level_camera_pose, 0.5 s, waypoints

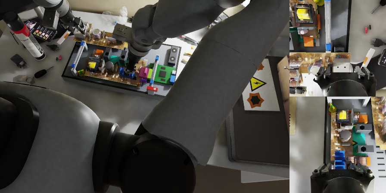R -71 757 435, -28 96 6, 22 0 98, 28. L -285 758 628, 5 97 24, -98 0 20, 46. Camera 865, 0 92 40, 100 0 0
R482689359472596506522500598028 L429689407505597524402500520046

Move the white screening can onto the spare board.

R483692359473596506522500598000 L429690407505597524402500520001
